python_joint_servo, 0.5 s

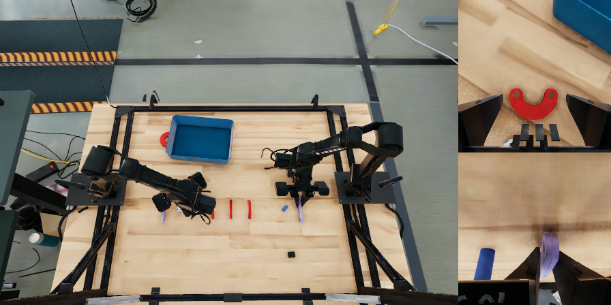R joints -14 97 36 -39 -37 72, -58 -254 15, -64 0 -77, 0 -100 0, 9. L joints -13 111 68 -67 -21 43, 4 196 41, 42 24 -87, 50 -87 1, 79. Camera -289 18 1036, 40 -1 -92, -1 -100 1
right.servo_j([-0.252, 1.690, 0.627, -0.686, -0.639, 1.256])
right.gripper.move(0.009)
left.servo_j([-0.226, 1.946, 1.184, -1.163, -0.362, 0.752])
left.gripper.move(0.079)

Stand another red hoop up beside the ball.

right.servo_j([-0.251, 1.694, 0.625, -0.678, -0.642, 1.256])
right.gripper.move(0.000)
left.servo_j([-0.231, 1.959, 1.177, -1.149, -0.368, 0.752])
left.gripper.move(0.080)
